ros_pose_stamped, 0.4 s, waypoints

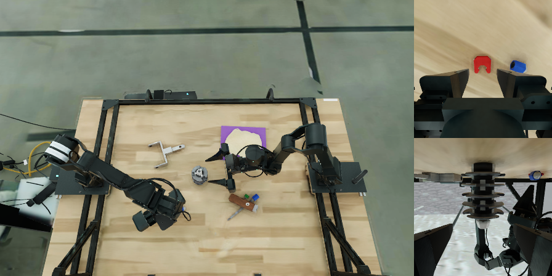R 19 1 84, -12 98 -17, -99 -12 0, 80. L -140 174 42, -15 -10 -98, 55 -84 0, 44. Camera -291 4 1042, 43 1 -91, -1 -100 -1
right_pose: {position: {x: 0.0187, y: 0.0011, z: 0.0837}, orientation: {x: -0.572, y: 0.508, z: 0.481, w: 0.428}}
right_gripper: {position: 0.0798}
left_pose: {position: {x: -0.1396, y: 0.1739, z: 0.0418}, orientation: {x: 0.955, y: 0.283, z: -0.086, w: 0.027}}
left_gripper: {position: 0.0439}

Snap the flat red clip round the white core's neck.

right_pose: {position: {x: 0.0149, y: 0.0353, z: 0.0675}, orientation: {x: -0.571, y: 0.508, z: 0.482, w: 0.428}}
left_pose: {position: {x: -0.1428, y: 0.1720, z: 0.0120}, orientation: {x: 0.955, y: 0.281, z: -0.087, w: 0.026}}
left_gripper: {position: 0.0444}
